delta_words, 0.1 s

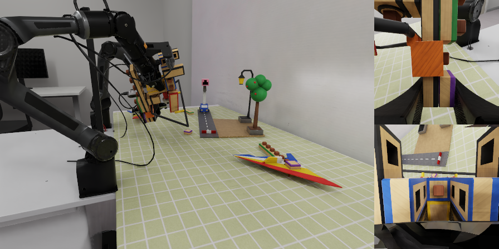R -90 65 701, 36 69 63, 23 58 -78, 31. L -147 209 787, 13 37 -92, -98 19 -6, 31. Camera 319, 0 28 96, 100 -1 0

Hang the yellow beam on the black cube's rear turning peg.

R right 1 down 4 away 3 tipleft 1 close 31 L right 0 close 31
